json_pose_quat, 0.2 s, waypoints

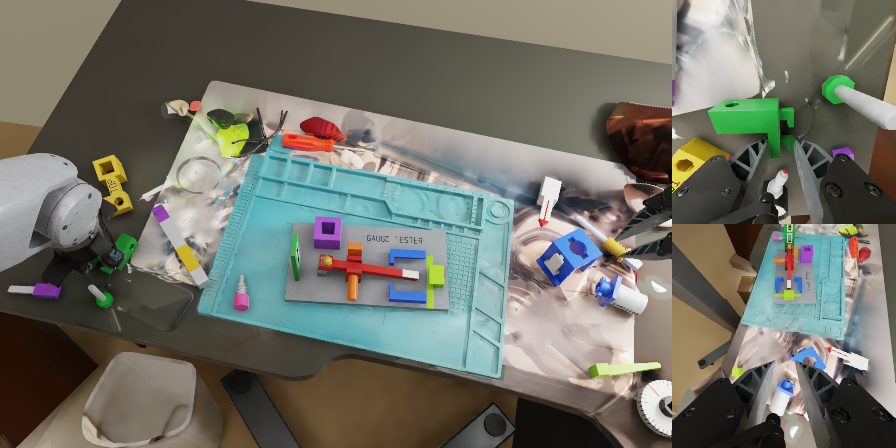R 443 -286 170, -6 50 -86, 99 10 -1, 23. L 379 488 11, 12 22 -97, -95 30 -5, 24. Camera 83 40 790, 47 7 -88, 16 -99 0
{"right": {"position": [0.443, -0.286, 0.170], "rotation": [0.197, -0.648, -0.716, -0.171], "gripper": 0.023}, "left": {"position": [0.379, 0.488, 0.011], "rotation": [0.115, -0.590, 0.797, 0.052], "gripper": 0.024}}

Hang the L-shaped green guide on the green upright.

{"right": {"position": [0.443, -0.287, 0.169], "gripper": 0.024}, "left": {"position": [0.380, 0.488, 0.011], "rotation": [0.114, -0.593, 0.795, 0.055], "gripper": 0.000}}
